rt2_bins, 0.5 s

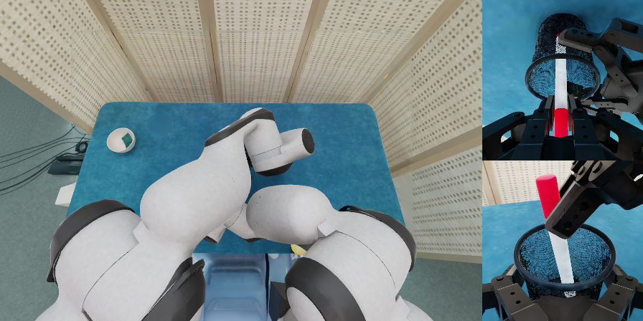R 539 53 69, 91 -18 -38, -19 -98 0, 79. L 543 48 136, 8 58 -81, -99 14 0, 14. Camera 249 7 894, 36 4 -93, 13 -99 1

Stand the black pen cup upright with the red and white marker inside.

0 128 128 128 128 128 128 0 128 128 128 128 128 128 141
